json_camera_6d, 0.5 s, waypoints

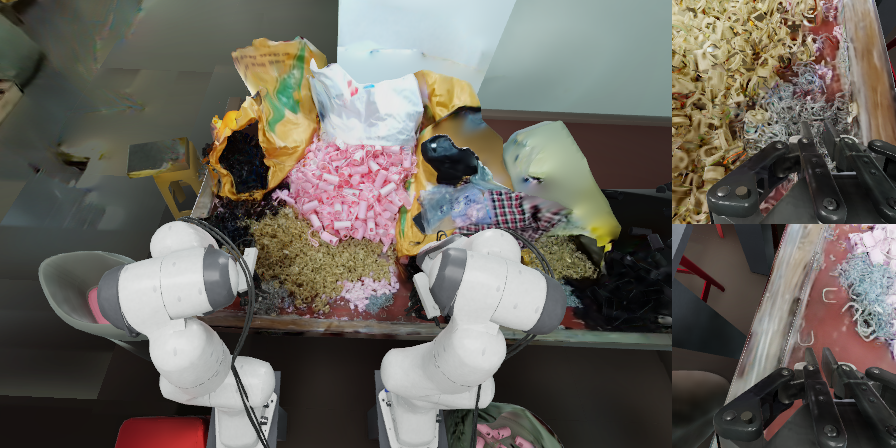R 252 302 1239, -50 56 65, -25 -82 52, 12. L -249 245 1240, 55 48 68, -7 84 -53, 17. Camera 1241, 2 -54 -84
{"right": {"position": [0.252, 0.302, 1.239], "rotation": [-0.827, -0.100, -0.553, -0.247, -0.819, 0.518], "gripper": 0.012}, "left": {"position": [-0.249, 0.245, 1.240], "rotation": [0.832, -0.242, -0.499, -0.074, 0.843, -0.533], "gripper": 0.017}}

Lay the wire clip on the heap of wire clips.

{"right": {"position": [0.223, 0.312, 1.244], "rotation": [-0.838, -0.142, -0.528, -0.187, -0.833, 0.520], "gripper": 0.012}, "left": {"position": [-0.247, 0.255, 1.254], "rotation": [0.831, -0.246, -0.499, -0.070, 0.843, -0.533], "gripper": 0.000}}
